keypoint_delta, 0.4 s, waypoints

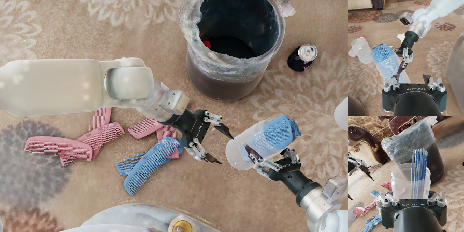R 211 1062 255, -53 37 77, 81 50 31, 86. L 118 984 217, 69 64 -32, -44 2 -90, 65. Camera 1215, 0 96 29, 100 0 0

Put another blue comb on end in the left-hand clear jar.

R500500500534521513467480487 L486516509390538489458537445
